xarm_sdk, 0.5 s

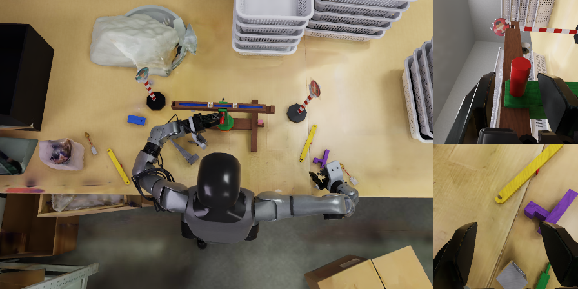R 167 -354 80, 59 41 -70, 45 -88 -14, 59. L 291 27 225, 33 -94 6, 0 -7 -100, 40. Camera -48 9 1340, 21 2 -98, 10 -100 0
right.set_servo_cartesian([166.8, -354.1, 80.1, -168.9, -44.5, 19.4])
right.set_gripper_position(612)
left.set_servo_cartesian([290.8, 26.9, 225.5, -86.3, -1.5, -161.1])
left.set_gripper_position(411)

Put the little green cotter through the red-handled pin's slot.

right.set_servo_cartesian([137.9, -387.2, 61.8, -172.7, -45.4, 9.1])
right.set_gripper_position(622)
left.set_servo_cartesian([290.8, 26.9, 225.5, -86.4, -1.5, -161.1])
left.set_gripper_position(421)
